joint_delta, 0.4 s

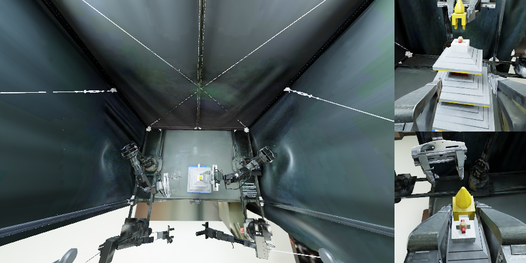R joints 30 -15 6 -54 39 56, -137 -21 438, 2 96 -26, 100 -2 -1, 26. L joints -57 -20 28 92 67 -102, -166 119 382, 18 -98 -4, -98 -18 4, 60. Camera -180 15 1234, 43 -1 -90, 1 -100 1

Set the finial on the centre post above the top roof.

R500498522481489522486 L500500500500500500501
